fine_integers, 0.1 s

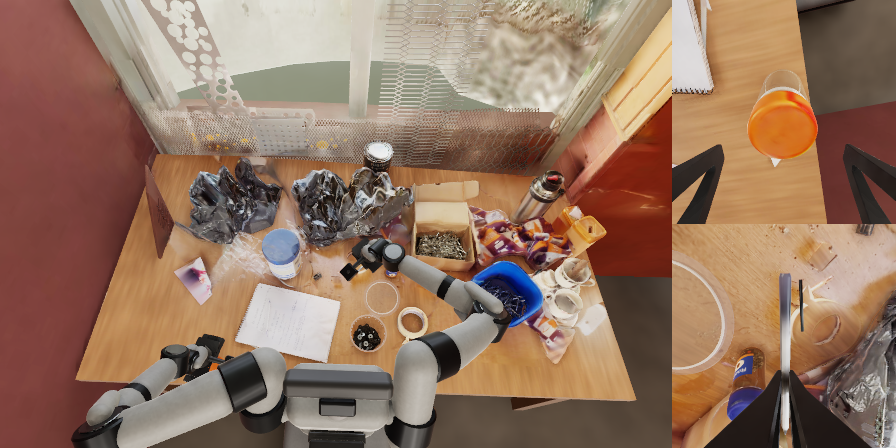R 452 -84 172, 13 4 -99, 72 69 12, 5. L 120 381 149, 0 1 -100, -98 21 0, 89. Camera -97 -5 1335, 51 2 -86, 3 -100 -1
45176,-8402,17154,11987,27901,1348,539,12048,38099,14895,-19740,24395,59,8885

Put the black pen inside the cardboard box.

46710,-11809,17447,13039,27282,1544,0,12047,38103,14895,-19751,24385,71,8885
